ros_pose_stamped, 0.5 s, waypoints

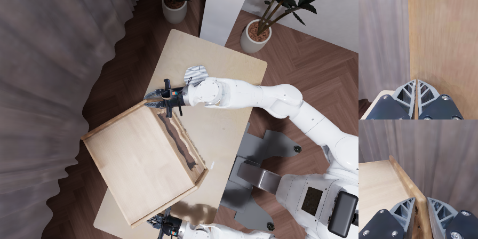R 749 -123 382, 84 43 -33, 45 -89 0, 18. L 593 329 236, 99 8 -15, 8 -100 -1, 0. Camera 572 -17 1249, 4 -10 -99, -93 -37 0
right_pose: {position: {x: 0.7487, y: -0.1235, z: 0.3823}, orientation: {x: -0.792, y: -0.189, z: -0.565, w: 0.134}}
right_gripper: {position: 0.0180}
left_pose: {position: {x: 0.5928, y: 0.3291, z: 0.2359}, orientation: {x: -0.756, y: -0.029, z: -0.653, w: 0.030}}
left_gripper: {position: 0.0000}

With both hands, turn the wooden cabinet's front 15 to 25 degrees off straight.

right_pose: {position: {x: 0.7304, y: -0.1259, z: 0.3836}, orientation: {x: -0.795, y: -0.171, z: -0.569, w: 0.121}}
right_gripper: {position: 0.0000}
left_pose: {position: {x: 0.6091, y: 0.3238, z: 0.2366}, orientation: {x: -0.756, y: -0.003, z: -0.655, w: 0.001}}
